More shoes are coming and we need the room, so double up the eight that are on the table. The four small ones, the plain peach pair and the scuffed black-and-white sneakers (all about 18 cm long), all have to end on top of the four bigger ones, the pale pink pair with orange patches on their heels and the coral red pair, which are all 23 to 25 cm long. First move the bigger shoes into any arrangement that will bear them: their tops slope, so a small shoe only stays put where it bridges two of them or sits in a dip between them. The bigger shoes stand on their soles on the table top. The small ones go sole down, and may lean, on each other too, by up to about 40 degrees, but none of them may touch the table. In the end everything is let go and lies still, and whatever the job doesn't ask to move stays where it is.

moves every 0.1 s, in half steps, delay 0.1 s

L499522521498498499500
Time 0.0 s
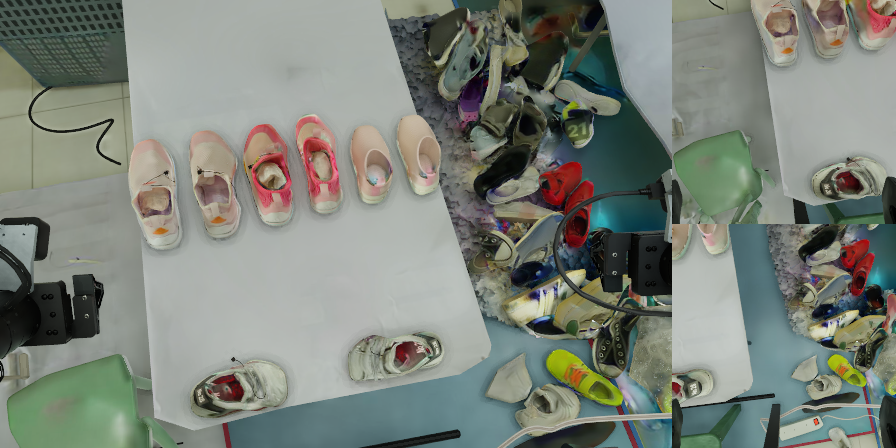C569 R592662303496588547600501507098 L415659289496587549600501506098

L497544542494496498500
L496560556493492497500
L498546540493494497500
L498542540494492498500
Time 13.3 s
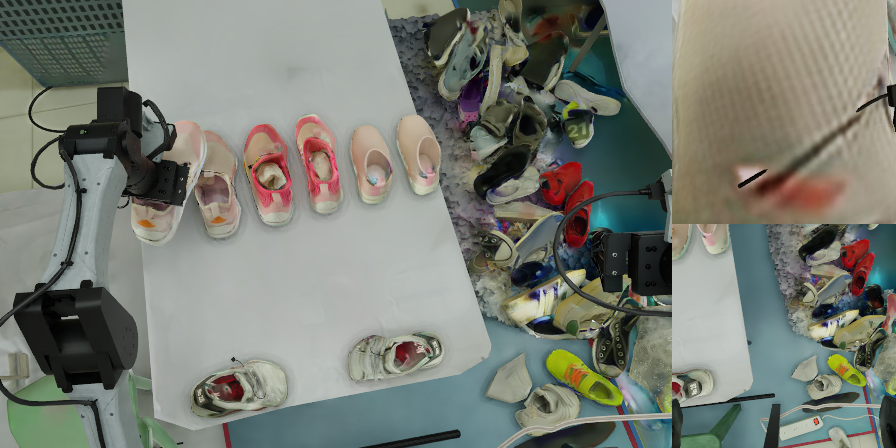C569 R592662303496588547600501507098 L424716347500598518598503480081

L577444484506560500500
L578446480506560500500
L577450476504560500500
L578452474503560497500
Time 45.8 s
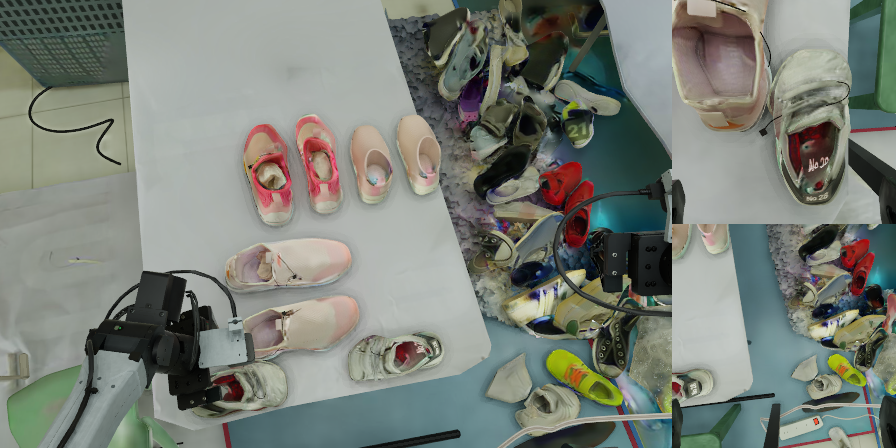C569 R592662303496588547600501507098 L451725274531595503521497402095

L460514475504504512500
L465520480503502510500
L465524479502502511500
L469520486503502510500
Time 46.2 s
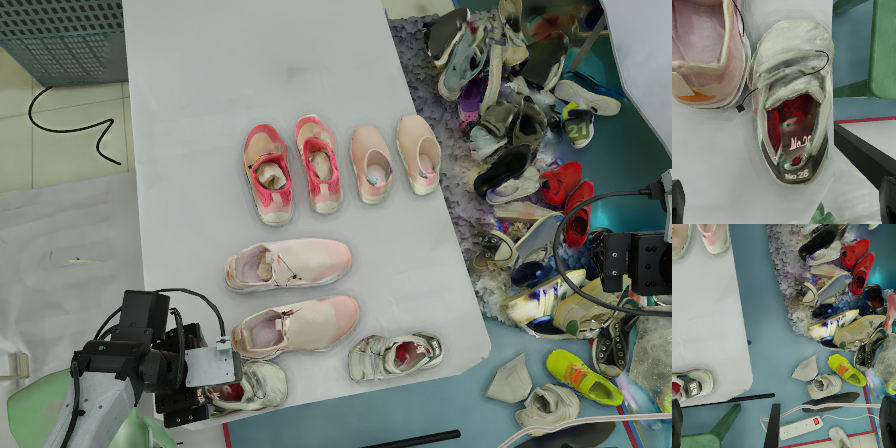C569 R592662303496588547600501507098 L447728269530595502520495402095

L473516492505502510500
L474514495505500508500
L474514495505500508500
L474514495505500508500
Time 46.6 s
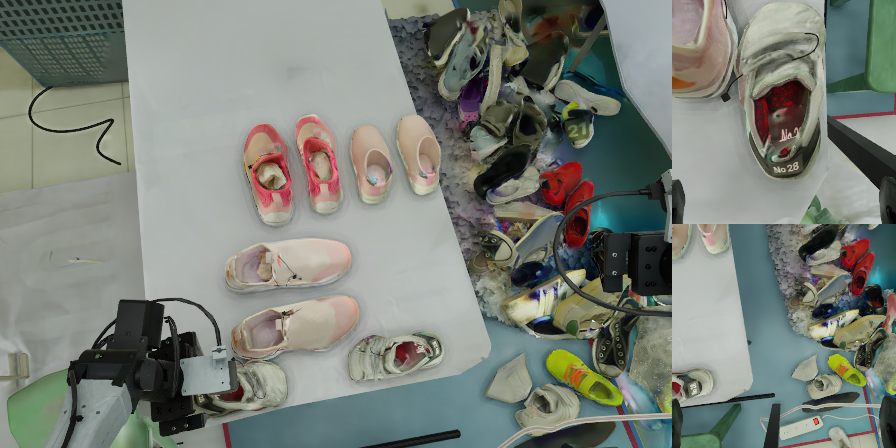C569 R592662303496588547600501507098 L445730267529596502520496402095

L474514495505500510500
L477510498505500510500
L480506501505500508500
L482502504504500508500
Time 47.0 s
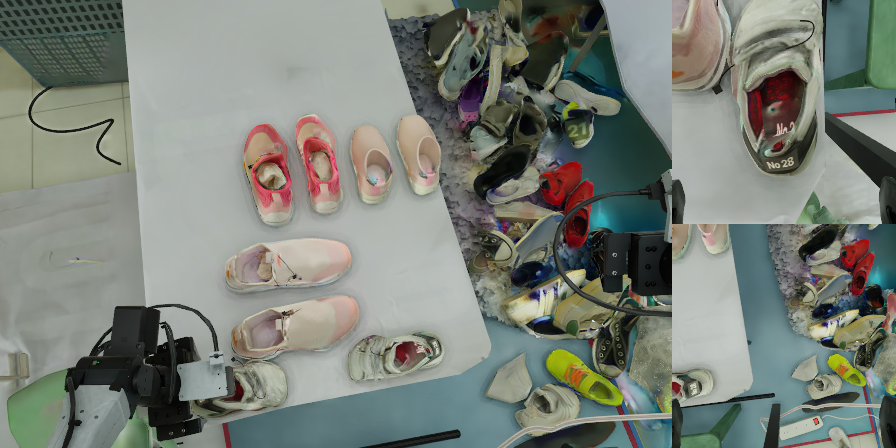C569 R592662303496588547600501507098 L444731265529596502519496402095

L483502504504500508500
L485502505504500508500
L486502503504500508500
L486502503504500508500
L485502505504500508500
L486502503504500508500
L486502503504500508500
L486502503504500508500
L486502503504500508500
L486502503504500508500
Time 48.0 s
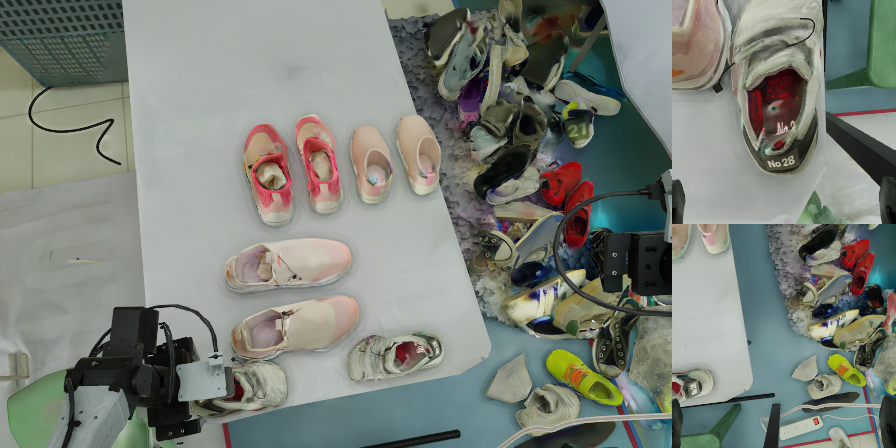C569 R592662303496588547600501507098 L444731265529596502519496402095

L486502503504500508500
L490502503
L493502502
L496500500
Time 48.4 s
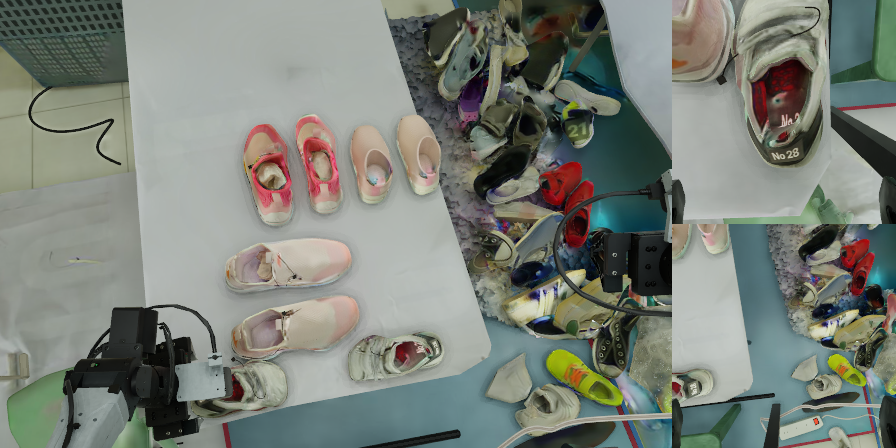C569 R592662303496588547600501507098 L442732266526597503519498402095

hold
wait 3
L506530502500502500500
L513558505500504500500
L518580496494506500500
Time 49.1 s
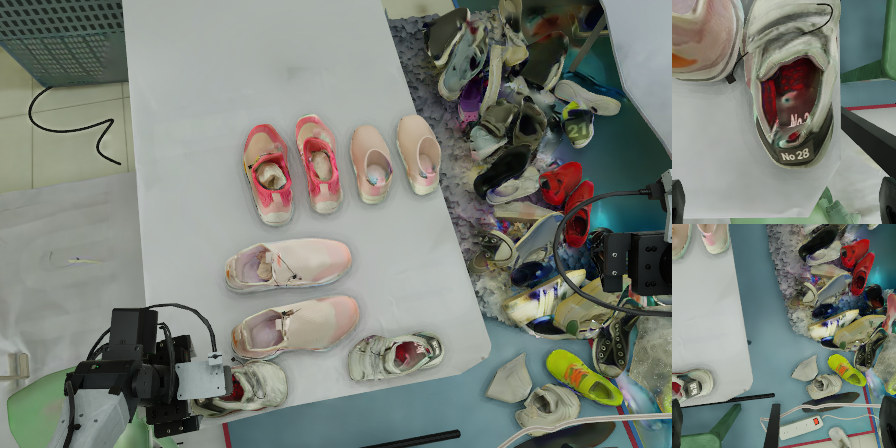C569 R592662303496588547600501507098 L442735268525596508519503402095

L522582487489504500500
L518558485490502498500
L518548485490498498500
L518544492494498500500
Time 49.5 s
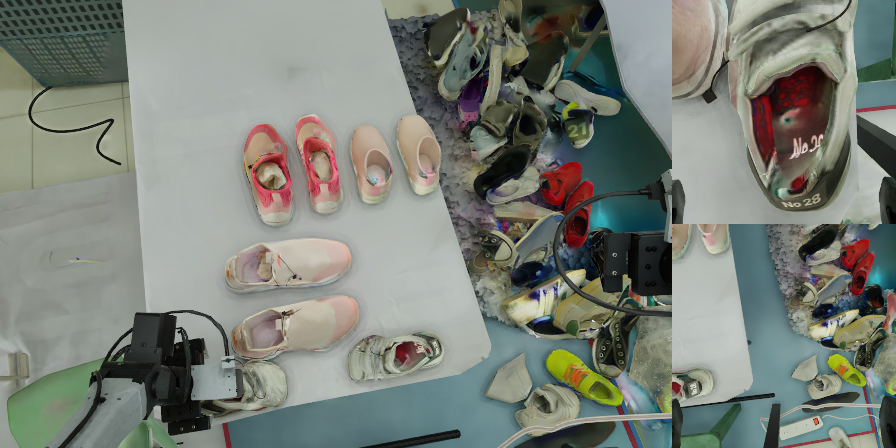C569 R592662303496588547600501507098 L445746268525597506516502401095

L517544489492498499500
L513538488492498499500
L511528489492498499500
L511524489494498500500
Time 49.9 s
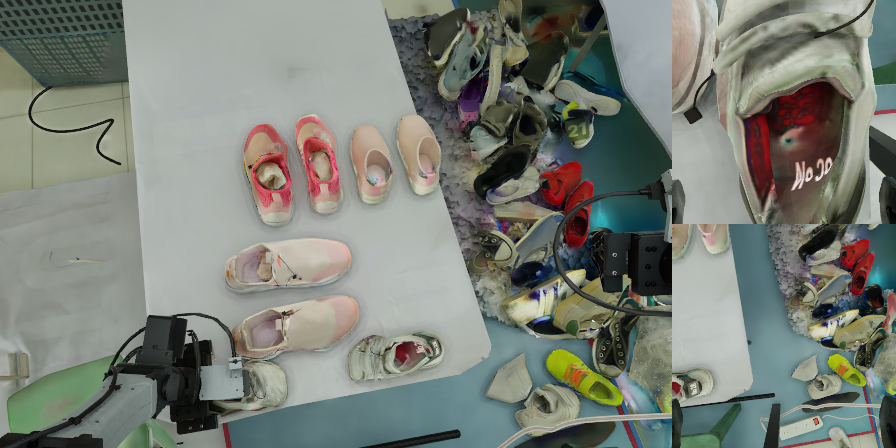C569 R592662303496588547600501507098 L446752268526597505516501401095

L510524491494498500500
L510524491494498500500
L510524491494498500500
L508524490494498500500
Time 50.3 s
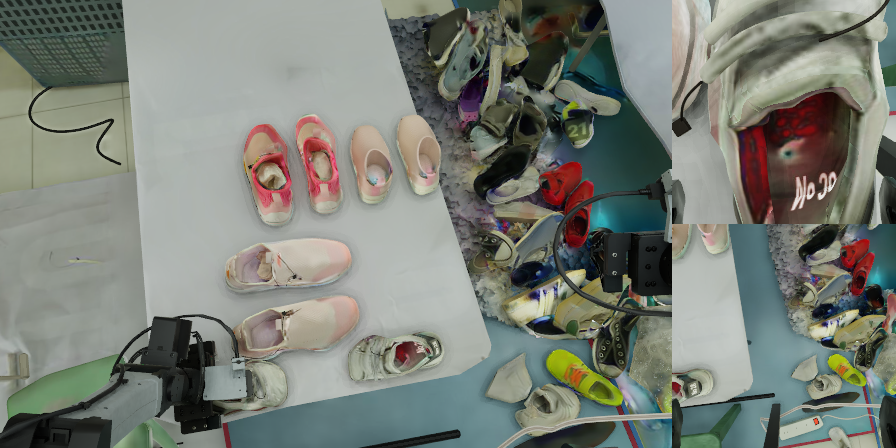C569 R592662303496588547600501507098 L447754268526596506516502401095

L509520488493498502500
L507514488493500502500
L505510491494500500500
L505508493494498500491
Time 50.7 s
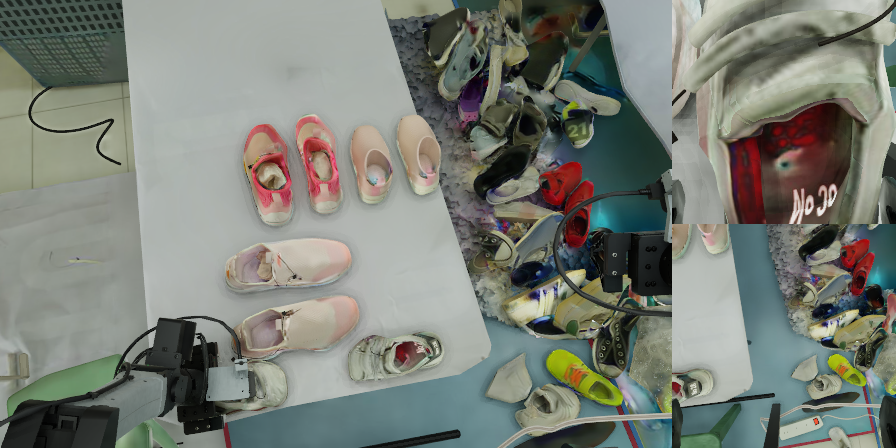C569 R592662303496588547600501507098 L447756268525597505516501401095

L505508493496498500491
L504506495496498499482
L504506495496500499482
L504504501498500499482
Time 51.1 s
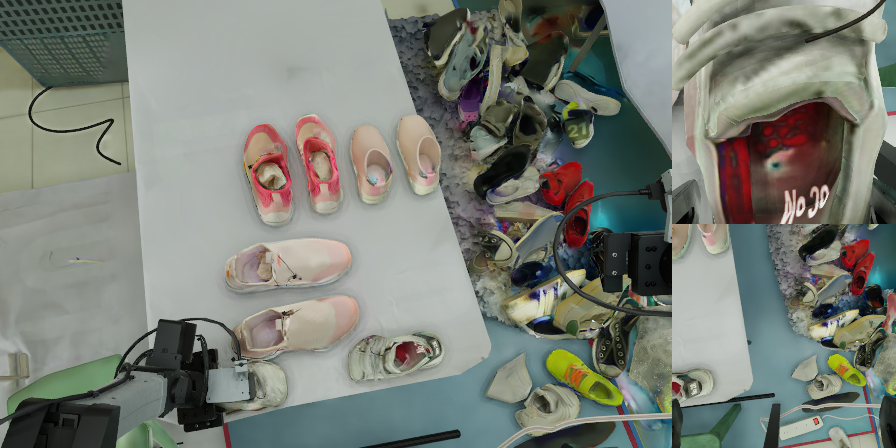C569 R592662303496588547600501507098 L448757266526597503516498401072

L504502508499500502482
L504502508499500502482
L504502508500498500482
L504502508500500500491
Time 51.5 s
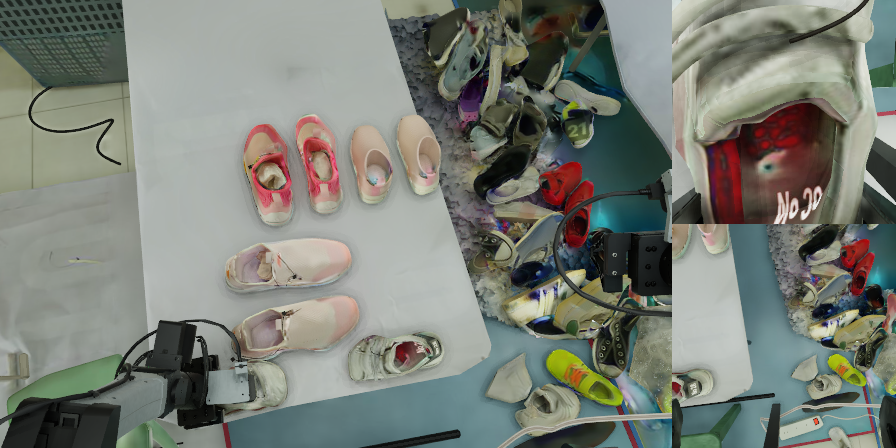C569 R592662303496588547600501507098 L447757266526597503516498401065

L504502508500500500491
L504502508500500500491
L504502508
L504502508
L504502508
L504502508
L504502508
L504502508
L504502508
L504452508
L504404506
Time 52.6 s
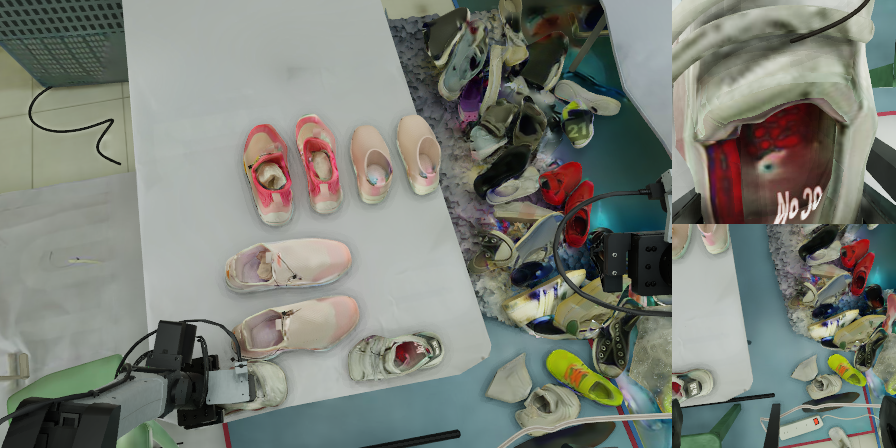C569 R592662303496588547600501507098 L447756265525597500516496401065

L507362522506498500490
L512346547518496498490
L519350558517482500490
L522360555511470504490
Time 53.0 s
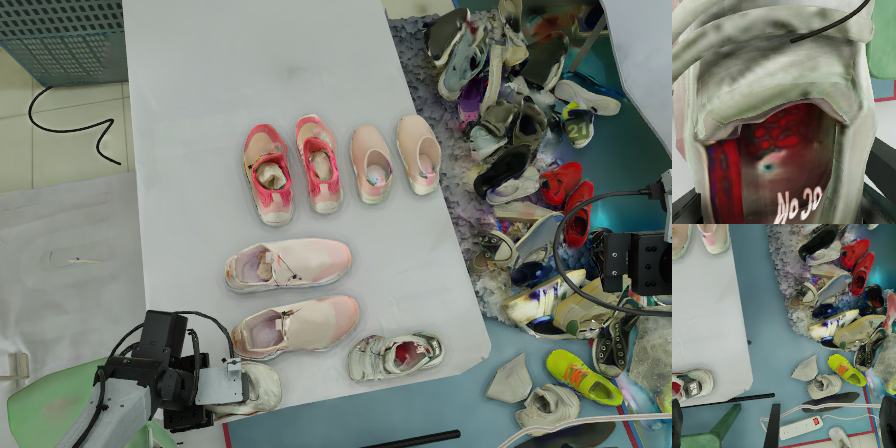C569 R592662303496588547600501507098 L447734265522597499518495402065

L525388554508456507490
L524410556507448509490
L522434551505440508490
L520448548503438510490
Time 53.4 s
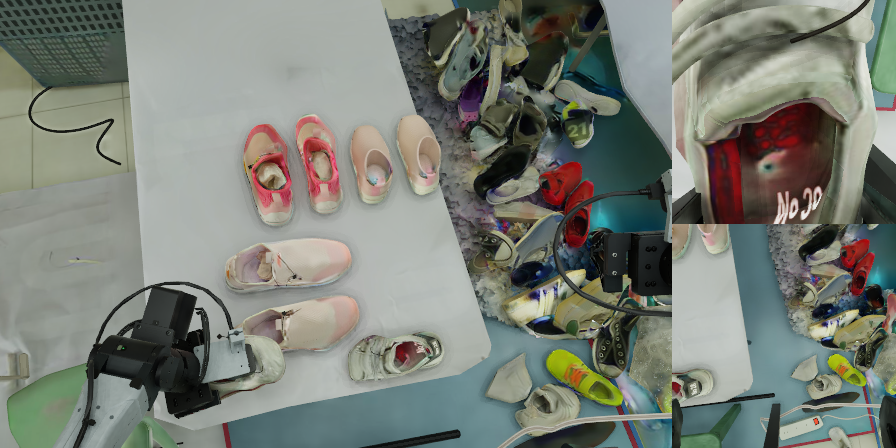C569 R592662303496588547600501507098 L450720272516599505537498407065

L519464546503436510490
L517470545503436510490
L517474547505436510490
L518476549507436509490
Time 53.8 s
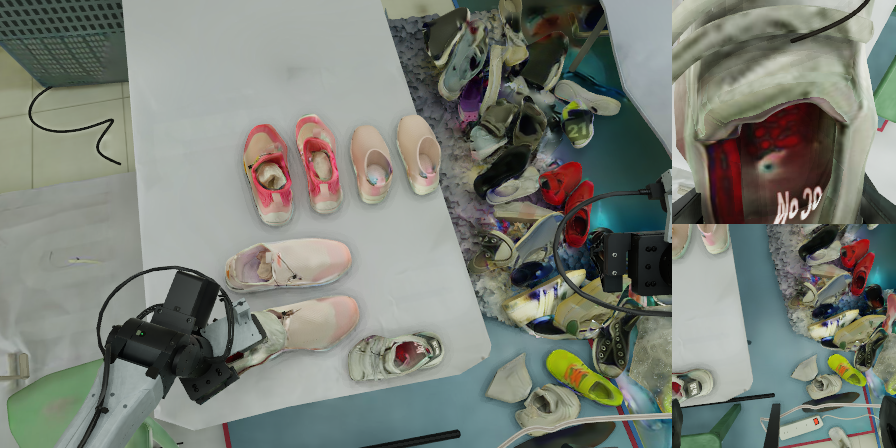C569 R592662303496588547600501507098 L453718277508599507561501421065

L519478547509436510490
L518478549511436511490
L517478551514436509490
L517480551516436508490
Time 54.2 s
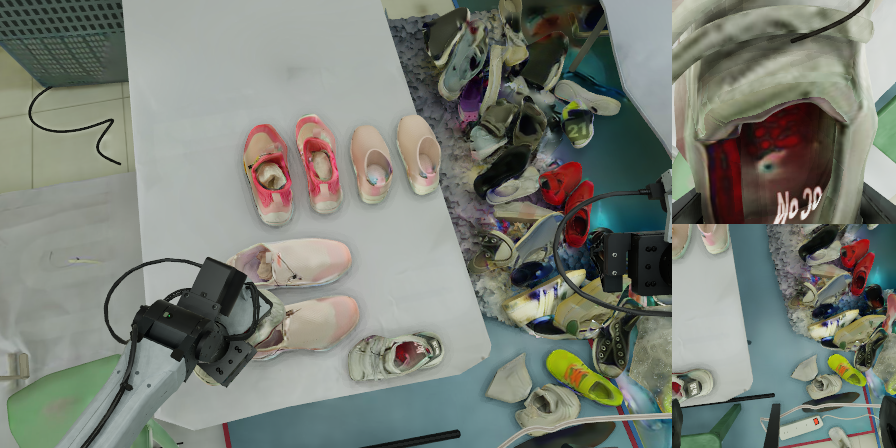C569 R592662303496588547600501507098 L456718283500600509581506441065

L517482551518436509490
L518482554520436510490
L520482556522436508490
L517484558524436509490
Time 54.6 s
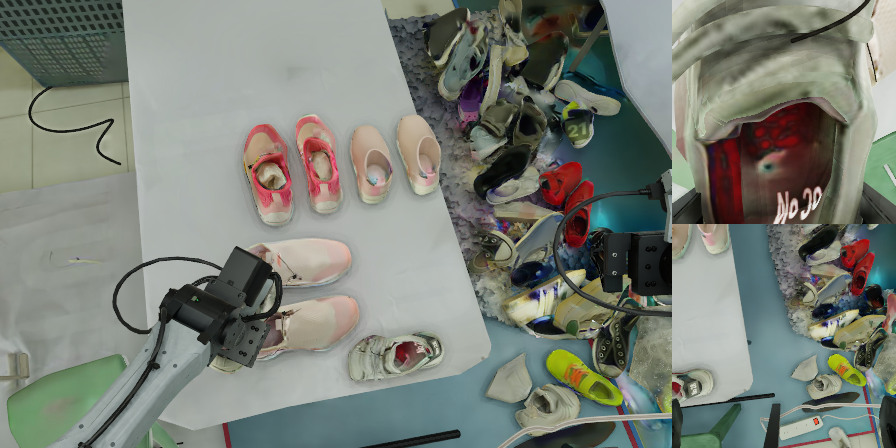C569 R592662303496588547600501507098 L459718288491599512594513467065

L517490558526438510490
L515494557527438508490
L511490545523454507490
L507492539522464504490
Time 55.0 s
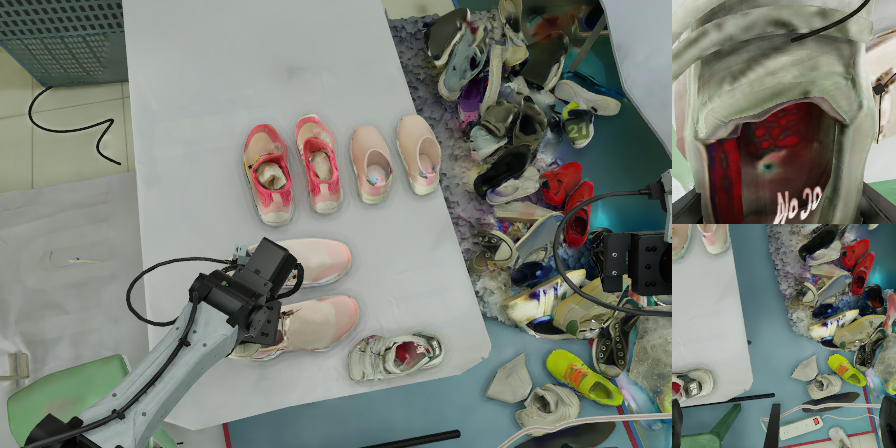C569 R592662303496588547600501507098 L461721293483597514598518494065

L506494534520474503490
L506498534518478504490
L507500528515482506490
L507498528515484506490
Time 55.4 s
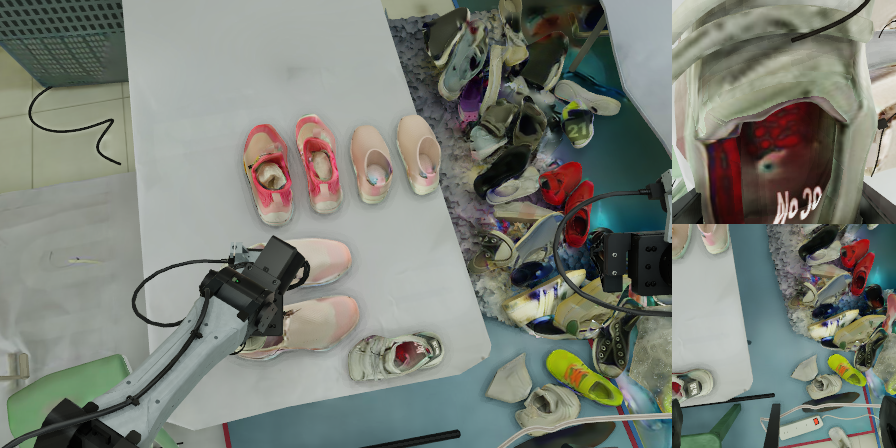C569 R592662303496588547600501507098 L461724295480597516598519505065

L507496528516486504490
L505496527515486506490
L504496525515488506490
L502492522513490505490
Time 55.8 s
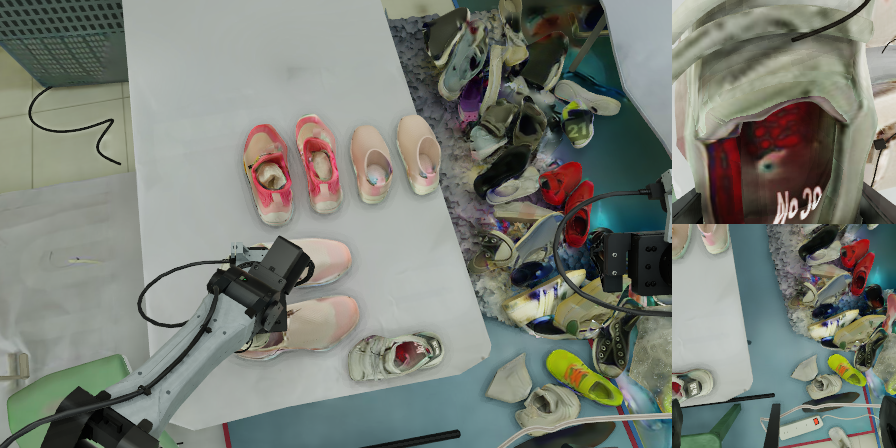C569 R592662303496588547600501507098 L462726296479596517597520511065

L501488520511494504490
L500486517509496505490
L500486517509496505490
L500486517509496505490
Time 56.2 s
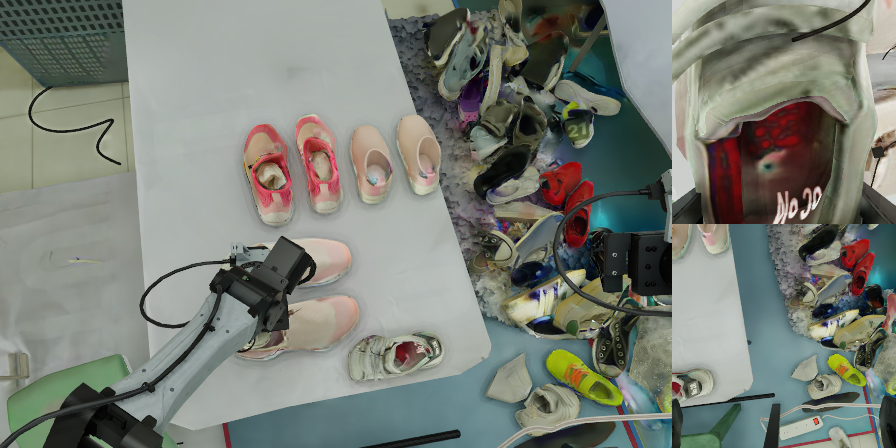C569 R592662303496588547600501507098 L462726297478596518597519513065

L502484518511498504490
L502484518511498504490
L500484517509498505490
L501484515509498505490
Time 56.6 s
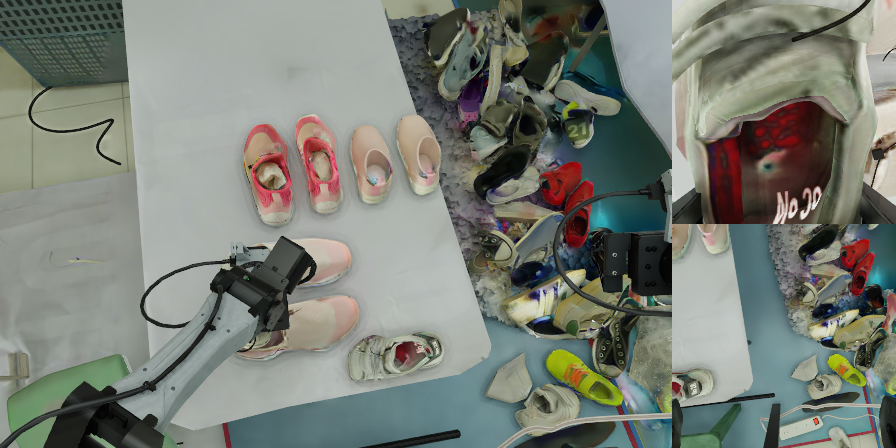C569 R592662303496588547600501507098 L462726297479596518597519513065

L500484517509498505490
L500484517509498505490
L500484517509498505490
L500484517509498505490
L500484517509498505490
L501484515509498503490
L501488509506498502490
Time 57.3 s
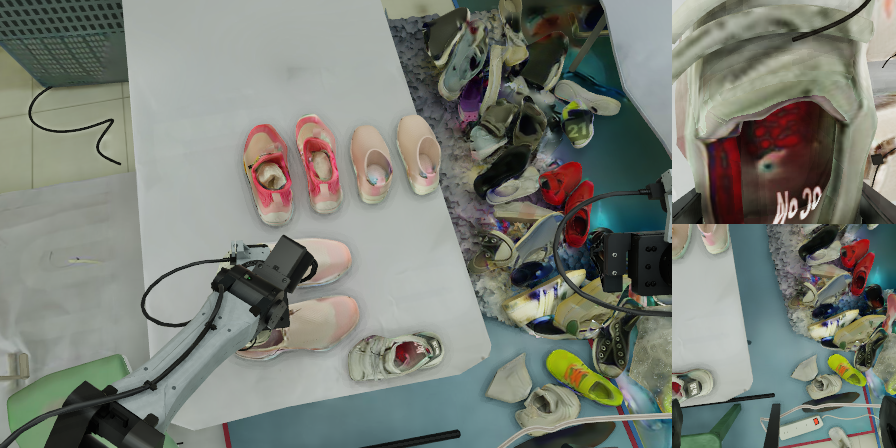C569 R592662303496588547600501507098 L462725298477595520597520514065

L500492504
L500492504
L501494503
L501496503
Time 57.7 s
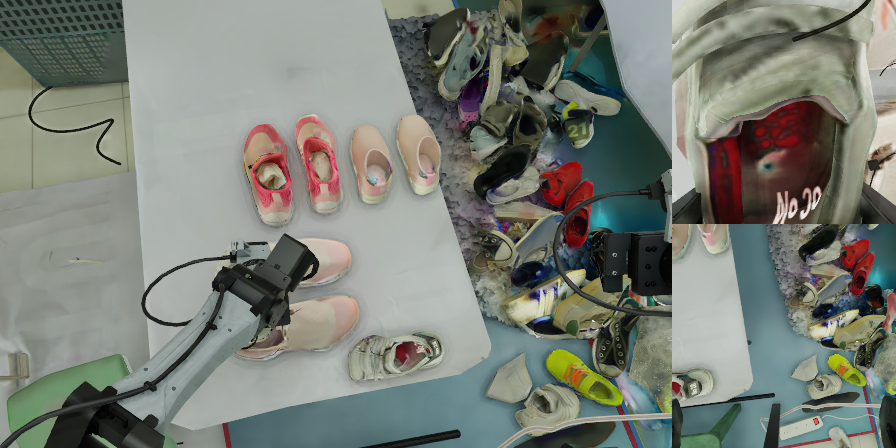C569 R592662303496588547600501507098 L462725299477595521597520515065

L499496502
L500496500
L500496500
L500496500
L500496500
L500496500
L501496503
L501496503
L501496503
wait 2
L501504498
L500510496502502501490
L498512493
L496518492
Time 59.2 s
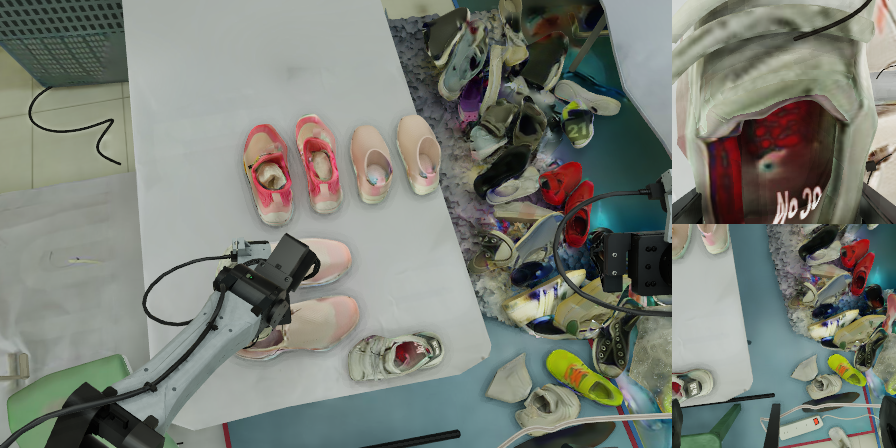C569 R592662303496588547600501507098 L463724299477595522597520515065

L493524489
L492526486
L490532481495502502490
L489534483495502502490
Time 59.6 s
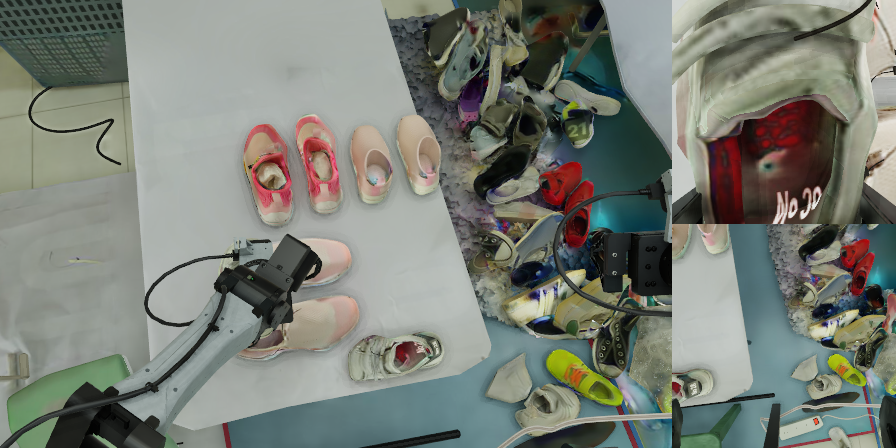C569 R592662303496588547600501507098 L464725300478594524597519515065

L489534483494502504490
L489534483492502504490
L489536483492502504490
L489534483494502504490
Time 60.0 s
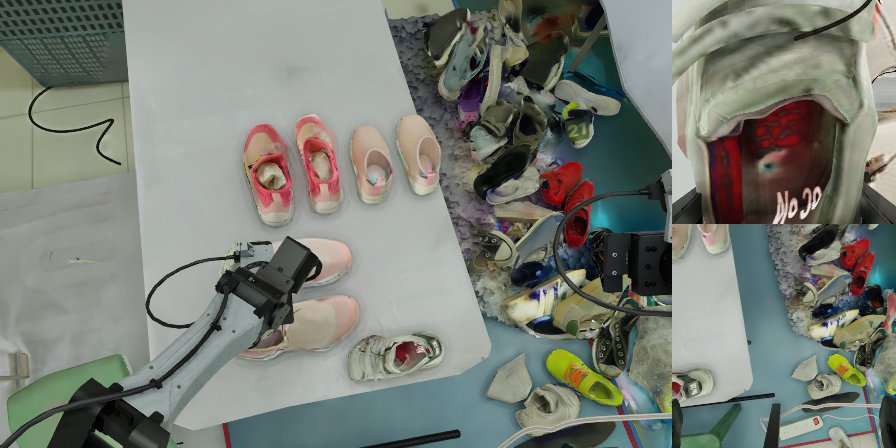C569 R592662303496588547600501507098 L464727300478594524597519515065

L488536481494502504490
L488538481494502504490
L488534481494502504490
L490534481492502504490
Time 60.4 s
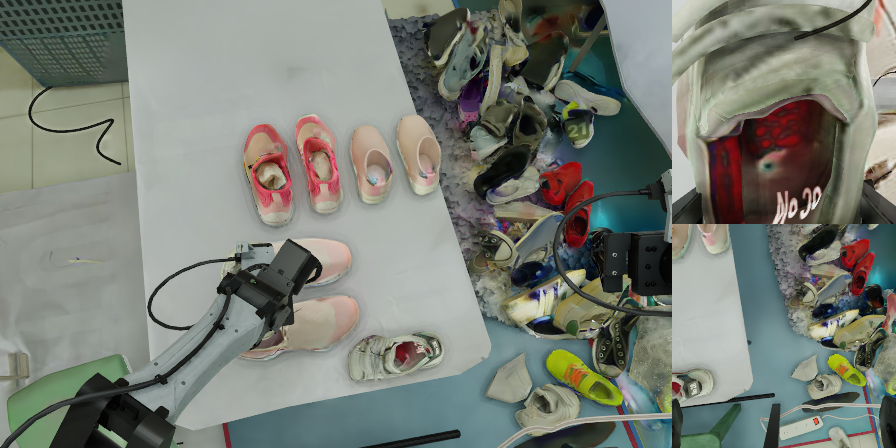C569 R592662303496588547600501507098 L464730300477594524597519515065

L489534483495502502490
L489534483495502502490
L488534481492502504490
L488536481492502504490
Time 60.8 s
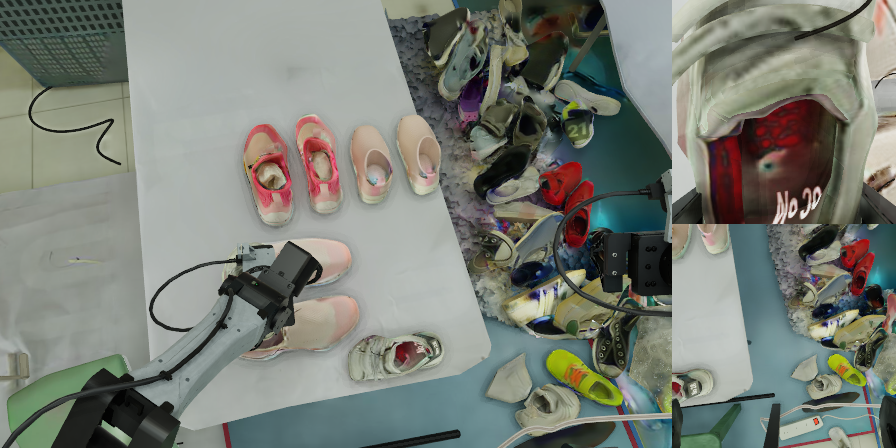C569 R592662303496588547600501507098 L464732300478594525597519515065

L488536481492502504490
L489536479492502504490
L500500500500500500490
hold
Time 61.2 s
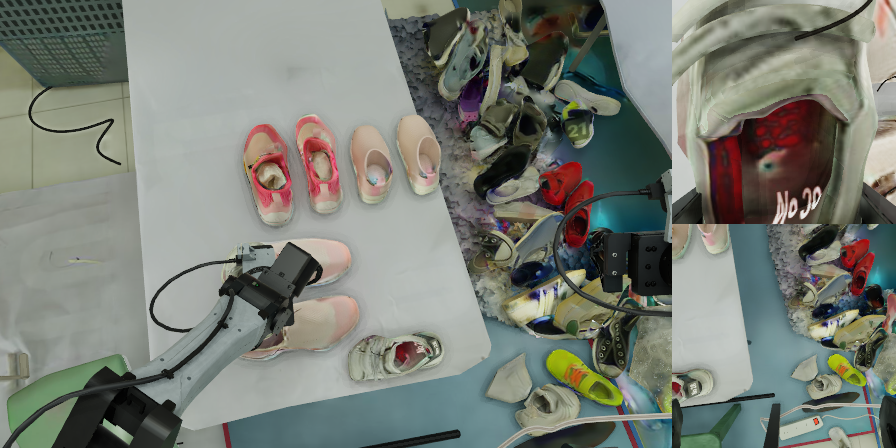C569 R592662303496588547600501507098 L463732301477594526597520516065

hold
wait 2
L500502500500500500528
L500502500500500500528
L502502501501500498517
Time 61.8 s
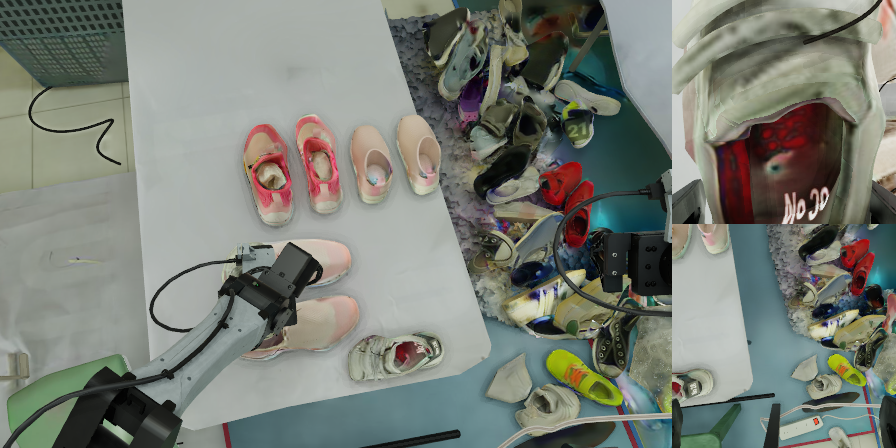C569 R592662303496588547600501507098 L463732301476593526597520516091

L501504496
L500506496
L501506496
L511462481
L523416468
